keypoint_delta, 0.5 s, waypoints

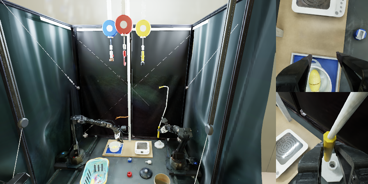R 236 812 1292, -61 44 66, 74 3 67, 18. L -157 879 1190, 53 84 10, 14 3 -99, 46. Camera 1026, 0 28 96, 100 -1 0

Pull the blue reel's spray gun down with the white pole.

R446486489490499482458497463 L524522475540468516536469506
